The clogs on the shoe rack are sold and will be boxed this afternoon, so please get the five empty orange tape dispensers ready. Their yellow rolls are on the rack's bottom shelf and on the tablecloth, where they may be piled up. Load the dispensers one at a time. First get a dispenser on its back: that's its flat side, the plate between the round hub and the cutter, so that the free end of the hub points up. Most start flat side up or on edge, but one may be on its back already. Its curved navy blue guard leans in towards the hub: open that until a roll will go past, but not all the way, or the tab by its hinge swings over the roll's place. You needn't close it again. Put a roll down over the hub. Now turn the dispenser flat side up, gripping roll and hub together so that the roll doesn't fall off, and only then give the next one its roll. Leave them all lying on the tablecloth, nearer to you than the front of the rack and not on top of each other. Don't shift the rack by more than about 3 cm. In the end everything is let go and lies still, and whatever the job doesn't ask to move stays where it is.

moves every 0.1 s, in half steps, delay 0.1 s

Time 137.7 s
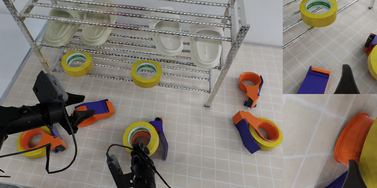C556 R503676311499566575474427564043 L464632330569552550558500419051

R509514502502530528490
R509514502501528526490
R505508503502524522490
R503502504504522520490
R503498504504516511490
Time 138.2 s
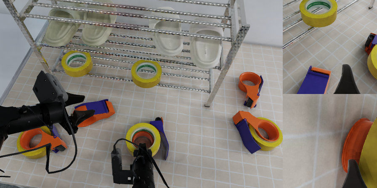C556 R503679311499566575502425566043 L464632330569552550558500419051

R505494505503510504490
R505492505504504499490
R505494505504504497490
R511494496503504495520
R516492487501504494520
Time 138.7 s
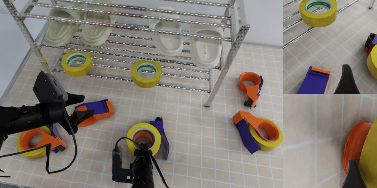C556 R502679311499566575506425566045 L464632330569552550558500419051

R518490476499504494517
R522490469498504492500
R519488474495508497500
R516488478493510504500
R511486485486514513492
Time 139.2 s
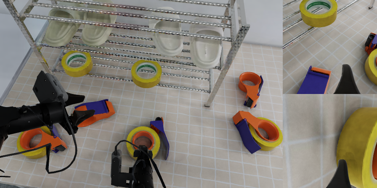C556 R502676307498568573508427568062 L464632330569552550558500419051

R508484490482518522492
R500488500474522534500
R498494509468526541500
R497496513467528546500
R495498513465528548500
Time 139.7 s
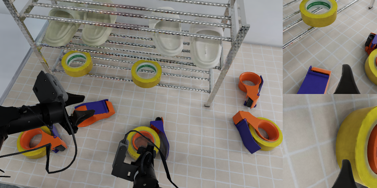C556 R502673308491578561537445575055 L464632330569552550558500419051

R490496512465526548500
R491496514465526550500
R489494515467524548500
R489492515469524547500
R488492513474520540500
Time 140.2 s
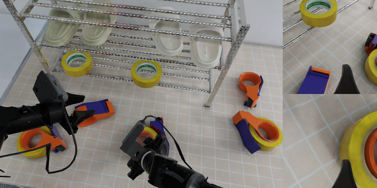C556 R500673311473585545565482574055 L464632330569552550558500419051

R490492510480516533500
R493494507486510523500
R495496507491508516500
R497496505494504511500
R498496502496504509500
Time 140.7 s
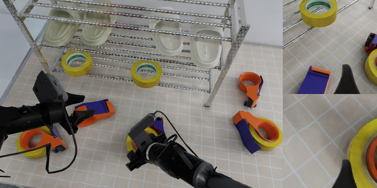C556 R498672313463584540573500568055 L464632330569552550558500419051

hold
hold
hold
hold
hold
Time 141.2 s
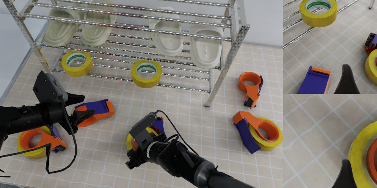C556 R498671313461583540574503567055 L464632330569552550558500419051

hold
hold
hold
R498514500500494498500
R492524502501490496500
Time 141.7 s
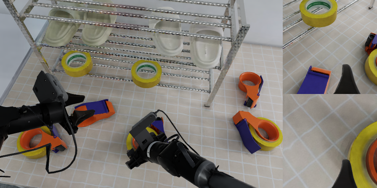C556 R498671313460583540574503568055 L464632330569552550558500419051

R489542504501490496500
R487558505499490496500
R487558505499494496500
R491550506
R493540506
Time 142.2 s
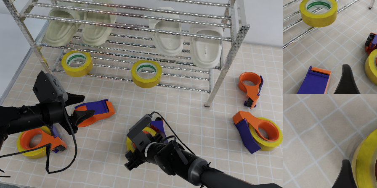C556 R496678315459583538570502571055 L464632330569552550558500419051

R495534503
R496528501498498498460
R498524498498498498460
R500520498498498498461
R501520496497498496470
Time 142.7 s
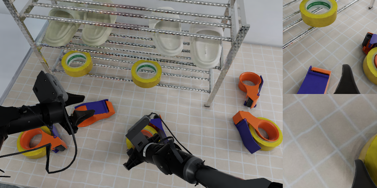C556 R494681316458582539570502571031 L464632330569552550558500419050

R501520496499498494470
R501520496499498494470
R498498500500498498490
R493478506502498502490
R491456508505498503490
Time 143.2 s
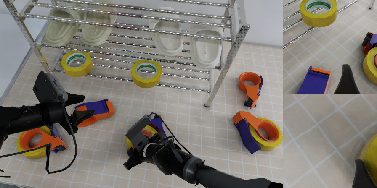C556 R495681316458582539570502571031 L464632330569552550558500419050

R490434510505498505490
R492398512506502511490
R493370514506504517490
R507370503492514530490
R521384492478522541490
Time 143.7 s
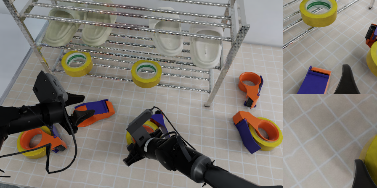C556 R495666316455580538572508568031 L464632330569552550558500419050

R526404487469524547490
R525418483467524550490
R521424481468524552490 L515504493497506496506
R520424479468524554490 L532508485494514493506
R519422482468524554490 L561512469491526488500
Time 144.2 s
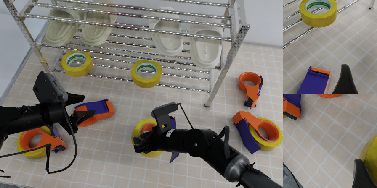C556 R502652313436571531575548544031 L465632330570551549558499418055

R519420482468524554490 L588518453487538484500
R518418480469524556490 L613522434483552479500
R518416480469524556490 L627520423483558475500
R518414478469524556490 L614516429485552477500
R518414478467524556490 L598512439488546480500
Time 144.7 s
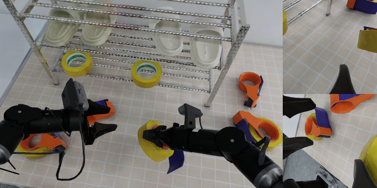C556 R508639311422552534559579514031 L487636318588543519529484405056

R518414476465522558490 L570508455491534486500
R518414476467522558490 L552506463494526489500
R514422479472518551490 L536502474496518491500
R510430481476514544490 L528500478498514492500
R505442483483508534490 L517500484499510494500
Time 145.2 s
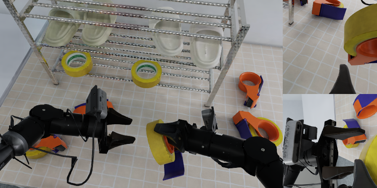C556 R513629309416535541533594488031 L496637313593538504513479403056

R501452484488504529490 L510502488498508498500
R497460484490500522490 L506504491498506498500
R495464485493498518490 L506502491498506498500
R491468486497496515490 L506502491498506498500
R489470486499494513490 L506502491498506498500
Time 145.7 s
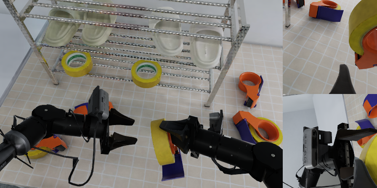C556 R515625308415529544521595479030 L498637312593536503512479403056

R490478490498494511490 L506502491498506498500
R490482492499494506490 L506502491498506498500
R490482492499494506490 L504502491498506498500
R490480492500494508490 L505502493
R490480492500494508490 L501500496
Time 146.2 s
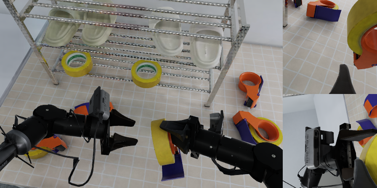C556 R516625308415528544521595479030 L498637311593536501510478403056

R490480492499494506490
R490480492499494506490
R490480492500494508490
R490480492500494508490
R490480492500494508490
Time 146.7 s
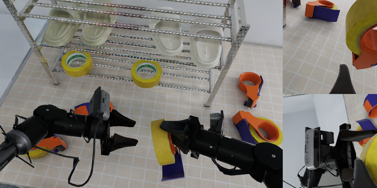C556 R516625308415528544521595478030 L498637311593536501509478403056

R490480492500494508490
R490480492500494508490
R490480492500494508490
R490480490500494508490
R490482492499494506490
R493486495501496504490
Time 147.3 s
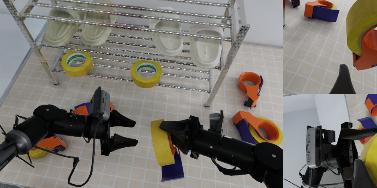C556 R515624308414527543519596478030 L498637311593536500509478403056

R493486497
R495486497
R495486497
R495486497
R495486497
R495486497
R495488497
R495492497
R498496498
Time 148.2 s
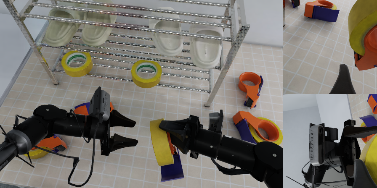C556 R515623308413526543518596478030 L498637311593536500509478403056

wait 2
L513500501504500507500
L523500503507502513500
L543498510512500518500
L557498517515498521500
L559500517514498518500
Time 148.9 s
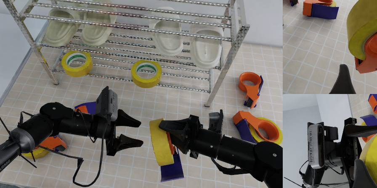C556 R515623308413526543518596479030 L504637311591542500508483402056

L553500518509496512500
L544500513506496507500
L537498511502496502500
L529498510
L522496510
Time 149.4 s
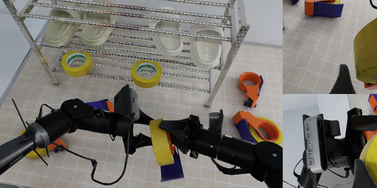C556 R515623308413526543518596479030 L513638312588548501508487401056

L516492509502496500460
L510490508502494500460
L506490509502494500460
L505494505508498498468
L505494505508500498468
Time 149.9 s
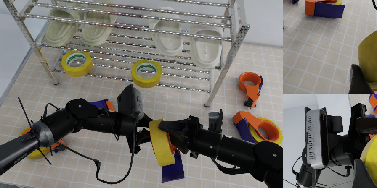C556 R514622307413526542519596481031 L515638312588547501510484402033

L505494505508500500468
L505494503508500500490
L503494505508500500490
L505492505508500498490
L505494505508500498490
R500508502496500499525 L505486505508500498490
R502516502493500497525 L507480507509498496490
R506522499495500495519 L507472507509498494490
R511532494502496489500 L507466507507498493470
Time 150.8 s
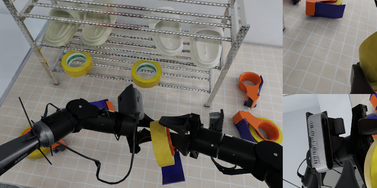C556 R515622308413525543516596475054 L515638313588548502509487401031

R525534491503496485500 L505462505504498491470
R538536486501494485500 L502460502506498489470
R552530483501494485500 L495462503506498489490
R557522480503494487500 L487466505504498491490
R541520483503494487500 L482448502513500493490
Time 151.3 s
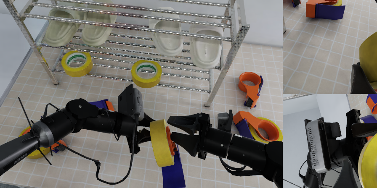C556 R522621307414526543516595474054 L514638313588547502509489401031

R520524486503492487500 L481428498522504496490
R504538491501492484500 L466414495540506504490
R501544496498492482500 L450404496551508512490
R494576501489488468485 L420432508555504529490
R487608505478482453485 L398464519552500544490
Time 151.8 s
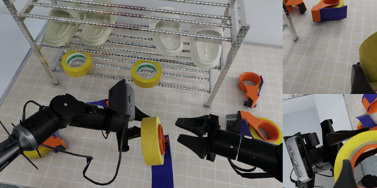C556 R524623306414531540520594471047 L506627313584553509502514401031

R488638511473480436493 L373494526544492556490
R495650515472482426500 L357506528540486563490
R504650528481486420500 L342514525530480565490
R510646537489486418500 L333518522524474567490
R511636553501488418500 L328524519516468566490
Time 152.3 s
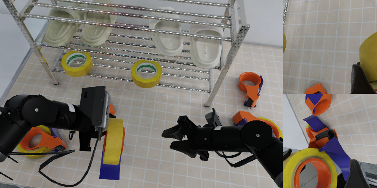C556 R520646309432570521558569457040 L476634315550583525492534406031

R509626565512488418500 L326528520512466567490
R497608582527486421500 L325532522508464568490
R483594595535484423500 L321534525504464569490
R452572604549480433500 L326506546512466569490
R428556607559478441500 L332480567518472570490
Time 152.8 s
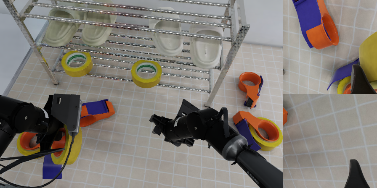C556 R515665324472591529586537466040 L440643318499595531496531405031

R393538596564470454500 L346450593527480570490
R370526584566466464500 L357424609533488571490
R352516557562460475500 L373404626537496570490
R342512537560456482500 L385396636537504570490
R337512511554452487500 L401414643526512568490
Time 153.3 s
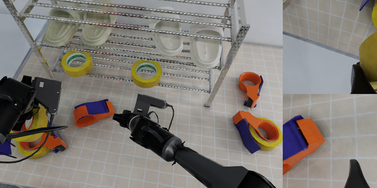C556 R488668339481577561595530492040 L412635337453579540486538408031

R335512493549450490500 L414432648518518568490
R343516473543450493500 L437492640500526559490
R353518461540452494500 L457540629488530551490
R381520459531458492500 L476586603477528537490
R406520462525464491500 L486610580471526526490
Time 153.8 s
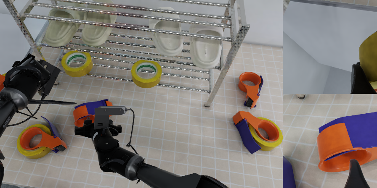C556 R457669335462557573592532523040 L399642363434562543462522410031

R437520470520470488500 L496610558473522518490
R455520479516476487500 L499606543476518513490
R470520486514480487500 L500582531484514510490
R479520488511482485500 L503562526489512508490
R488520490511484485500 L504546518493510506490
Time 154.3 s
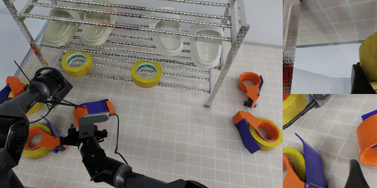C556 R448669332455553572589532532040 L400669369435567536452501412031

R492520491511486483500 L503540514495510505490
R492522491509486484500 L500532510497508505490
R494524491509486484500 L500526510499508504490
R494522493509486484500 L498518509501506504490
R494522493509486484500 L498514509501506504490
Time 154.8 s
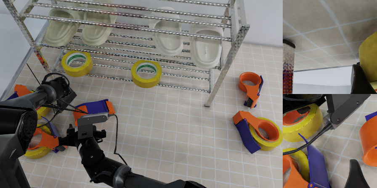C556 R448669332455552572589533532040 L400679369435569533451495413031

R494522493509486482500 L500510508500506502490
R494522493509486482500 L500510508
R496522493509486482500 L501508506500504500529
R496524493509486482500 L501508506502504500530
R496524493509486482500 L501506506502504500523
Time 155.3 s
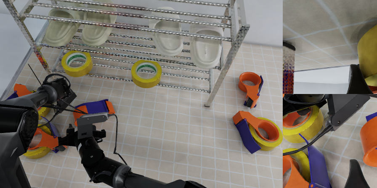C556 R447669332455552572589533532040 L400680369435568533450494414054

R496524493509486482500 L502500508502504500505
R496524493509486482500 L502498508
R496524493509486484500 L502496508
R496524493509486484500 L506484507
R497522495509488484500 L507472507504504501500
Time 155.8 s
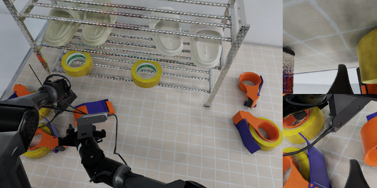C556 R447669331454552572589532533040 L400681369435568533450494414059

R499520494507490486500 L519448502506502501500
R499520494505490487500 L528424496506502501500
R499518494505490487500 L546394486506502501491
R499518494505490487500 L559374480506502501491
R499518494505490487500 L562376475
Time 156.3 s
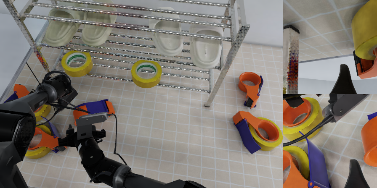C556 R447669331454552572589530535040 L406667367434567534449494414051

R499518494506490489500 L558386474504502497500
R499518494506490489500 L544410477
R499518494506492489500 L535430481
R499518494505492487500 L524450489
R499518494505492487500 L519460494
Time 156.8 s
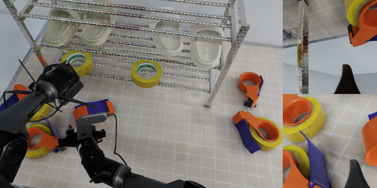C556 R447669331454552572589531535040 L414652362434567534449494414050

R499518494506490489500 L512470500
R499516496506490489500 L509478502
R499516496506492489500 L507482503
R501516496506492489500 L505482505
R501516496506492489500 L505482505
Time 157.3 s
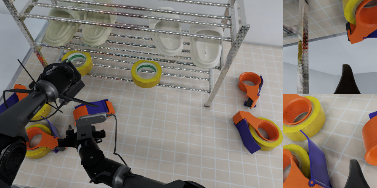C556 R447669331454552572589531535040 L415650361434568534450494414050

R499516496506492489500 L505484505
R499516496506492489500 L505484505
R499516496506492489500 L505484505
R499516496506490489500 L505484505
R499516496506490489500 L505484505
R499516496506490489500 L505484505
R501516496506492489500 L505484505
R502518498505492487500 L505484505
R501518496505492487500 L503486505
R501516496506492489500 L503490505
R499516496506492489500 L501494504
R499516496506492489500 L501496504
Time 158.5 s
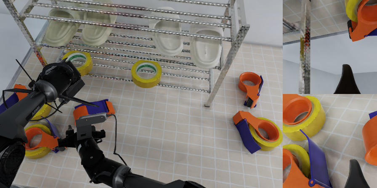C556 R447670331454552572589531535040 L416648361435567535449496414050

R499516496506490489500 L500496502
R499516496506490489500 L500496502
R499516496506492489500 L501496504
R502516498506492489500 L501498504
R502516498506492489500
R499516496506492489500
R502516498506492489500
R502516498506492489500
R499516496506492489500
R499516496506492489500
R496528503507492486500 L487498505500502500485
R492538510507490486500 L475498507500502500485
R486552523509490484500 L451498512498502500493
R483558534509490484500 L429498513
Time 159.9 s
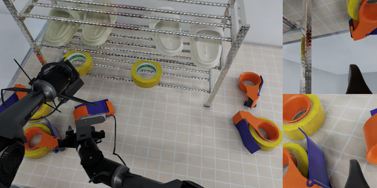C556 R445673332454552572589530535040 L413648362435567536448496415036

R482548542509490484500 L427498511
R487538544509492486500 L433498510
R491526537508492488500 L449498509
R492518530508494488500 L458498507502502502500
R495516524506494489500 L470498504
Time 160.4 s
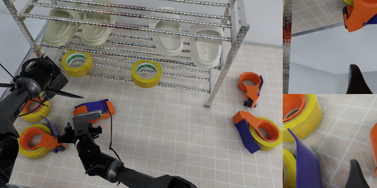C556 R442679339454552572589527537040 L400648364435567535449495414036

R498516519506494489500 L478500502
R503518516506494489460 L491490494503498495500
R506518517505494487460 L503480485504492489500
R507516515505494487476 L521462473507486476500
R508512511507494486492 L538450466511482465500
